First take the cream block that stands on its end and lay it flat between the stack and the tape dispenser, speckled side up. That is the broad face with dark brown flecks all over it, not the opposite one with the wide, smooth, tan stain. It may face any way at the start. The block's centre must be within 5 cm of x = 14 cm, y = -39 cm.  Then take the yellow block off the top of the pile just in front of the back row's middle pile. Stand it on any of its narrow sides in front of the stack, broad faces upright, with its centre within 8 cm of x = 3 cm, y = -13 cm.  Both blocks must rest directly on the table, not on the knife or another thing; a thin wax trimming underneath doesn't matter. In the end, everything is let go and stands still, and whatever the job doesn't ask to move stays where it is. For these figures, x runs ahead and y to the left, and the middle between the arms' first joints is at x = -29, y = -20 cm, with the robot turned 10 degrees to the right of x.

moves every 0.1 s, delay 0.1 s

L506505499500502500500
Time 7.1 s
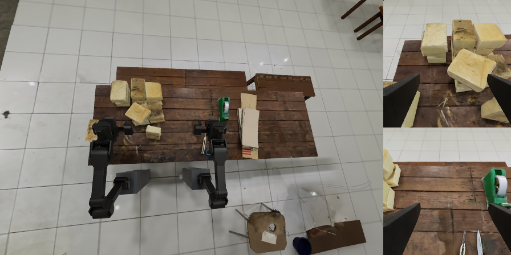C573 R557718313493566575600506504086 L431717312494562579600504505086

L512511497500504500500
L526525493500509500500
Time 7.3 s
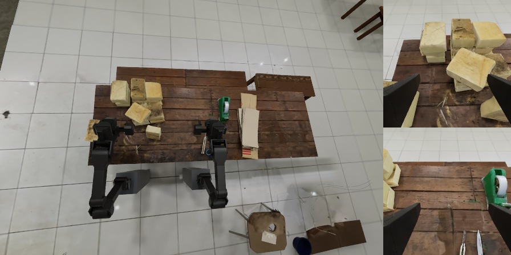C573 R557718313493566575600506504086 L433719312495562578600504504086

L537536489500513500500
L538535490494519509500
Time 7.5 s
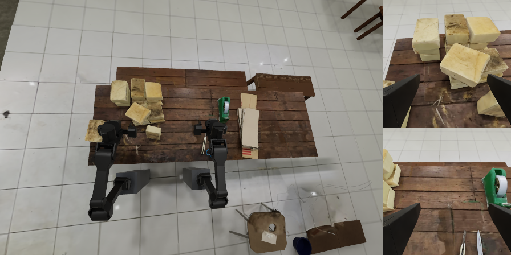C573 R557718313493566575600506504086 L438725310500562578600504497086

L532527492489524517500
L525518495487527522500
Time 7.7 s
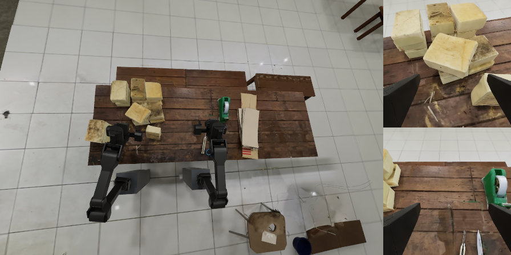C573 R557718313493566575600506504086 L446731308507566575598510483086

L522516496486528522500
L521514497487529521500
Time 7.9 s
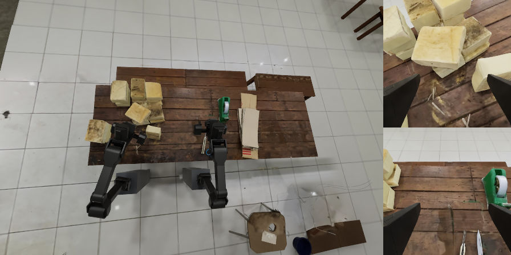C573 R557718313493566575600506504086 L451735307510574566590522463086

L522512498487529520500
L522511500487530519500
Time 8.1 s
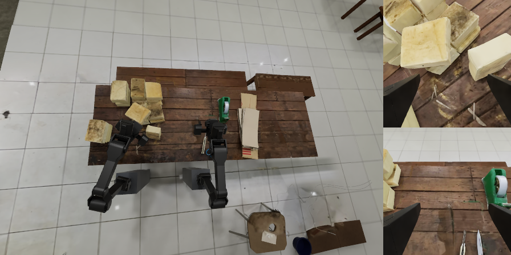C573 R557718313493566575600506504086 L455738306511582557577529443086

L523511500487531518500
L522509502488532517500
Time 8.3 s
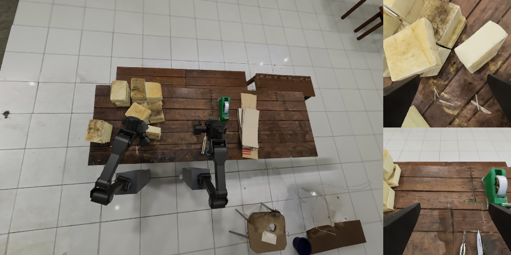C573 R557718313493566575600506504086 L460740305512588546559531425086

L523507502487533516500
L523507503487533514500
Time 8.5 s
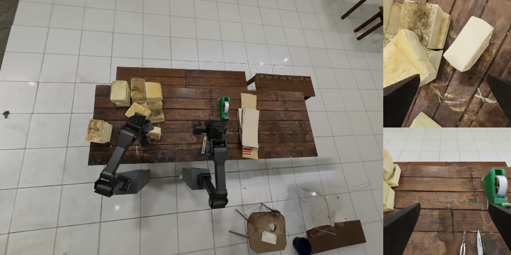C573 R557718313493566575600506504086 L464742306511593535536529412086

L523507504486533513500
L522509505489527510500
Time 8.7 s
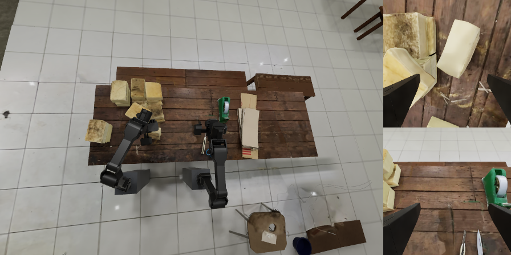C573 R557718313493566575600506504086 L468744306508597524512523403086

L522509506491522507500
L514508505495512503500
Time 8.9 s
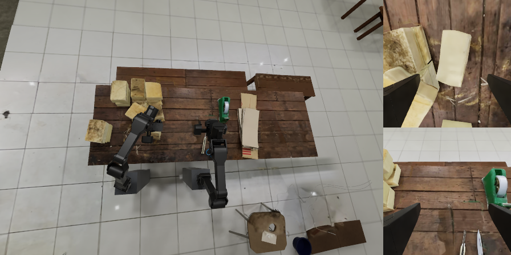C573 R557718313493566575600506504086 L473746307506599515493515401086

L507507503498505501500
L502504501
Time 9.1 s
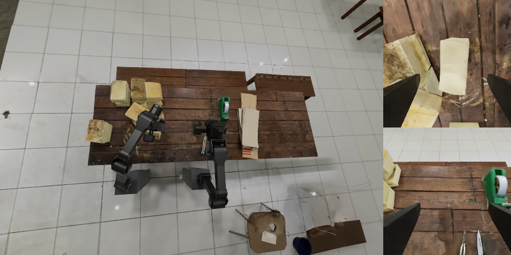C573 R557718313493566575600506504086 L475748308505599511485512402086

L501502501
hold
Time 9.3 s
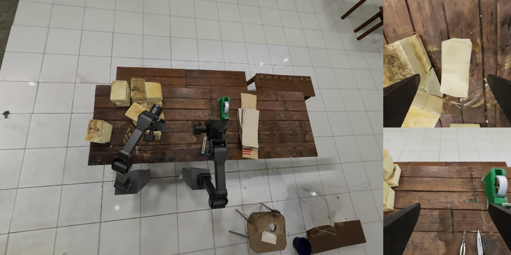C573 R557718313493566575600506504086 L476748308505599511485512402086

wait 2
L499503499
L498506499499500501500
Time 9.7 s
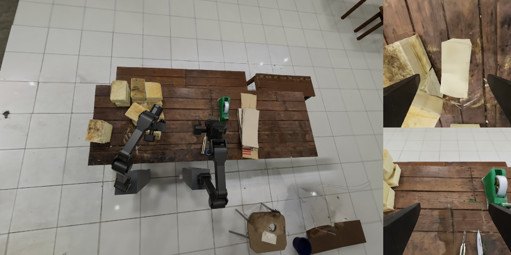C573 R557718313493566575600506504086 L476748308505599511485512402086

L499514498497501502500
L499520498494502503500
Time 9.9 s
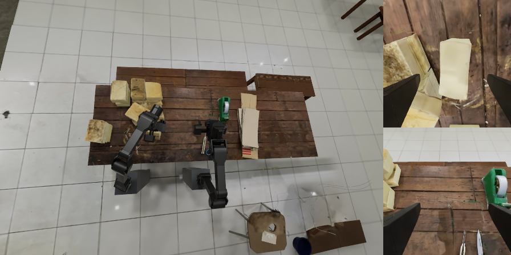C573 R557718313493566575600506504086 L475750307504599510485511402086

L499524498495501502500
L500523499
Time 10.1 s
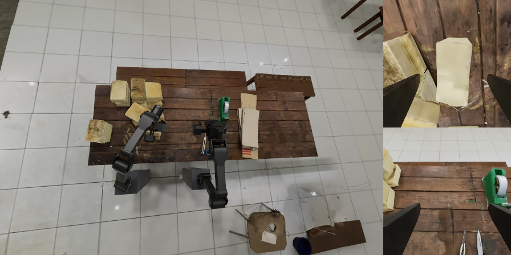C573 R557718313493566575600506504086 L475754307502600506484506402086

L500521500
L500517501
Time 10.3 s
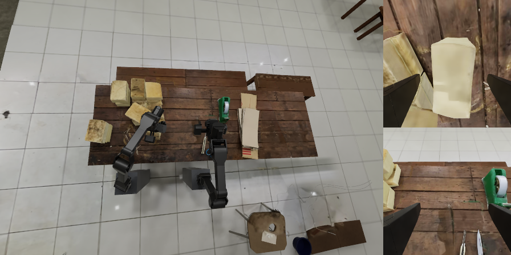C573 R557718313493566575600506504086 L475759307502600505483505402086

L500509500
L499505500
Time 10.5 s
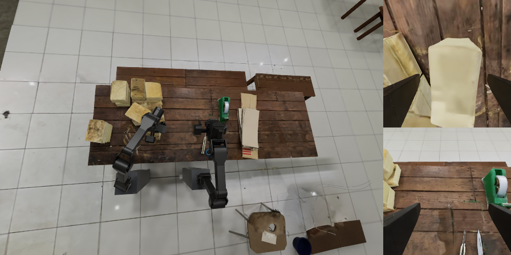C573 R557718313493566575600506504086 L475762307502600505483505402086

hold
hold
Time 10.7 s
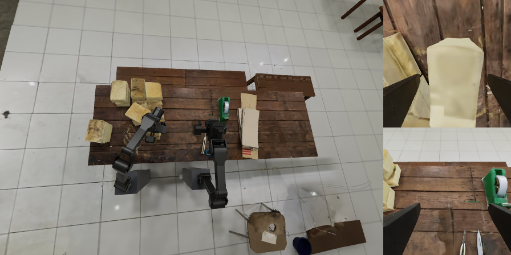C573 R557718313493566575600506504086 L475763307502600505483505402086

hold
hold
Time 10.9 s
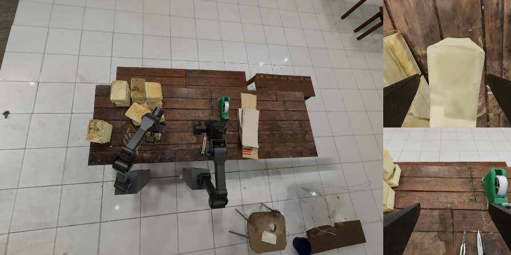C573 R557718313493566575600506504086 L475763307502600505483505402086

hold
L500500500499500500460
L500500500499501500460
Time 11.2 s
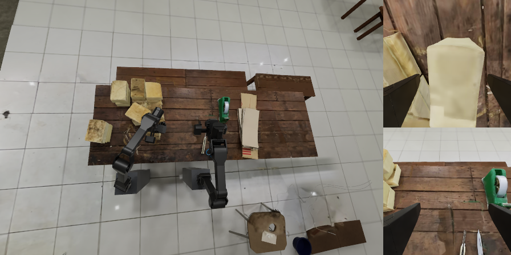C573 R557718313493566575600506504086 L475763307502600505483505402079

L500500500500500500460
L500500500500500500471
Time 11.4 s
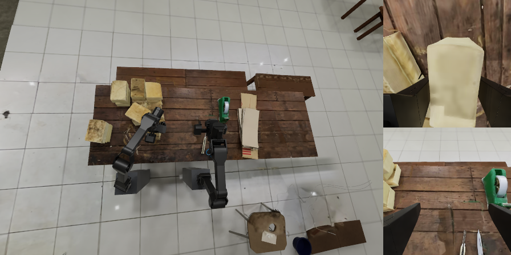C573 R557718313493566575600506504086 L475763307502600505483505402048

L500500500500500501475
L500500500500500500475
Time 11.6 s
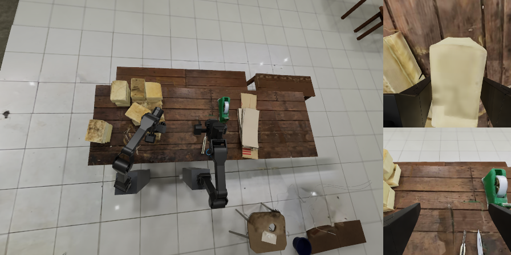C573 R557718313493566575600506504086 L475763307502600505483505402046

L501501499500500500475
L501492500501499500490
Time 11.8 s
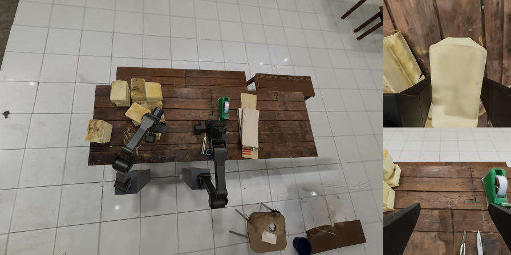C573 R557718313493566575600506504086 L475763307502600505483505402046

L502485500501498500490
L511474504505486497490
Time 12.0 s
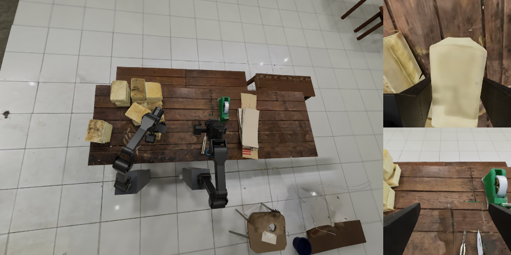C573 R557718313493566575600506504086 L475762307501600505484505401046

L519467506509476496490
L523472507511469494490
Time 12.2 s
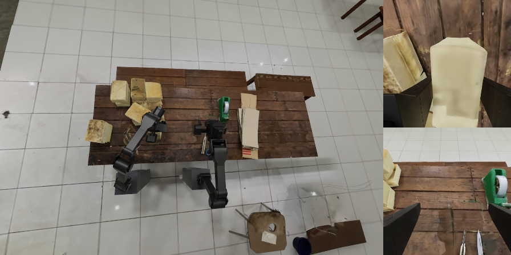C573 R557718313493566575600506504086 L478756307503600509495509401043

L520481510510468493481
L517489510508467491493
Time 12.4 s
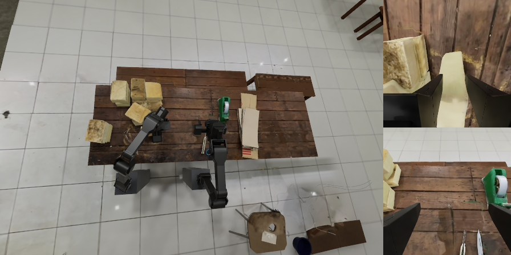C573 R557718313493566575600506504086 L482751309503598517517516403018

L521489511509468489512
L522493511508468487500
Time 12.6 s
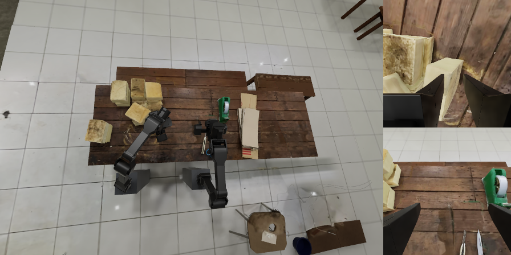C573 R557718313493566575600506504086 L486749311505597524539520410021

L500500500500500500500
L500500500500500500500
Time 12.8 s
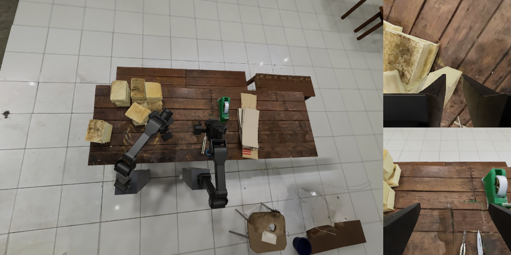C573 R557718313493566575600506504086 L490748313506595530555522419019

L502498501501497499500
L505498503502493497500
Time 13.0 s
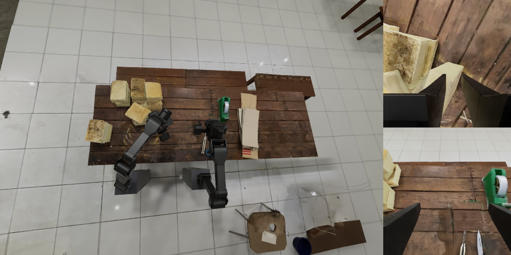C573 R557718313493566575600506504086 L489749312505596528551521417019

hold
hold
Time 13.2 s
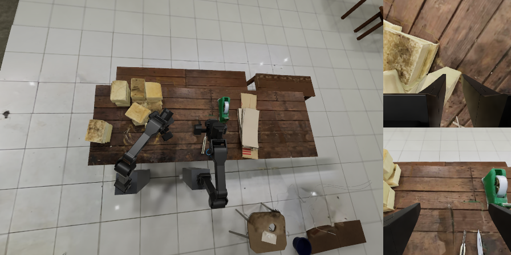C573 R557718313493566575600506504086 L490749313506595529555521419019

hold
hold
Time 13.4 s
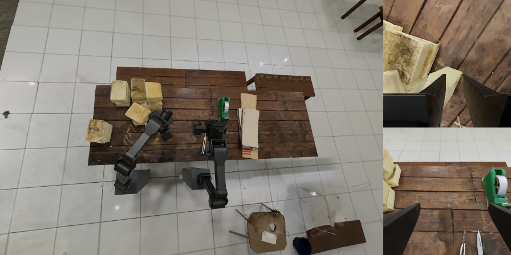C573 R557718313493566575600506504086 L490749313506595529555521419019

L496499500500500500540
L493500500499501501540
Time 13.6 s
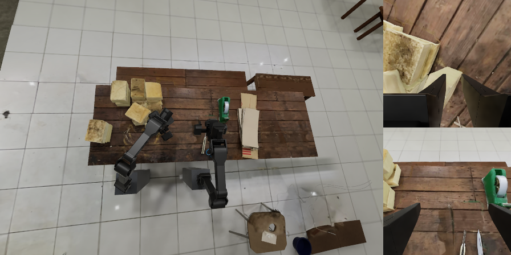C573 R557718313493566575600506504086 L490748313506595529555521419026

L485500501497510504540
L478500501496519507529
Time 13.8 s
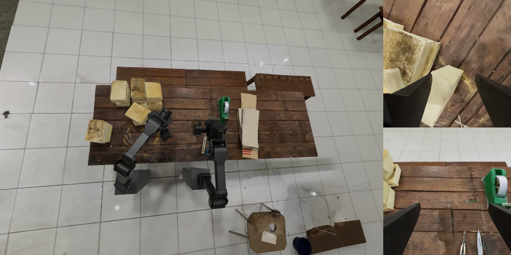C573 R557718313493566575600506504086 L488748313505596529553522418062

L475501501494523507515
L476500501494524506500
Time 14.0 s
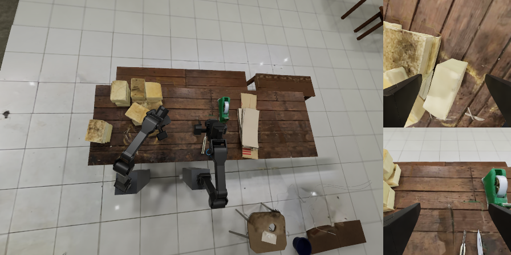C573 R557718313493566575600506504086 L483748313504597525540521411083

L478507501493520505500
L479514501492515504500
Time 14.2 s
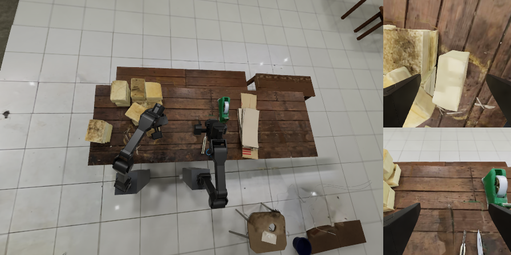C573 R557718313493566575600506504086 L478749313504598519525517405084

L487523502491507504500
L495528501491502504500
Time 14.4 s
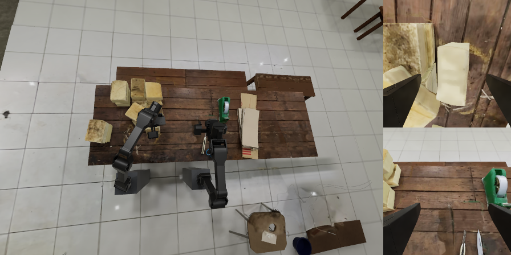C573 R557718313493566575600506504086 L474752313503599513516512402084

L499526501495500502500
L499522500497500501500
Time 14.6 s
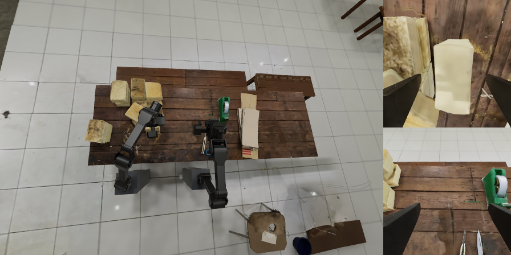C573 R557718313493566575600506504086 L473758313501600507515507401084

L500513500
L501506501
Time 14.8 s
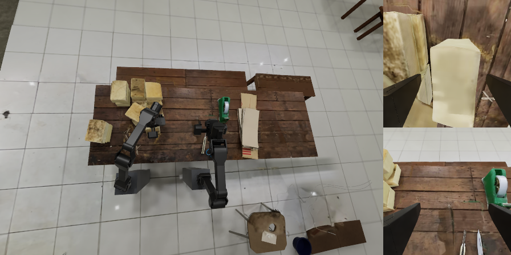C573 R557718313493566575600506504086 L473761313500600506515506401084

L500503500
hold
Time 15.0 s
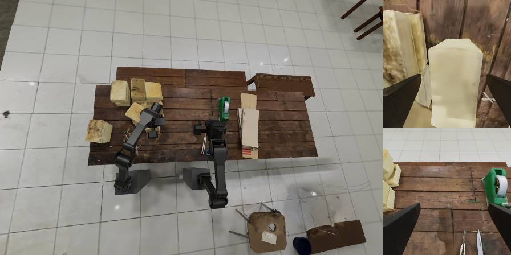C573 R557718313493566575600506504086 L473762313500600505515505401084

hold
hold
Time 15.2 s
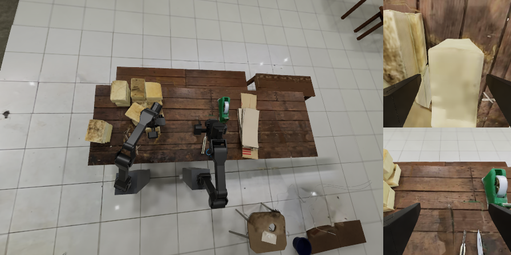C573 R557718313493566575600506504086 L473763313500600505515505401084

hold
L500499500501500500460
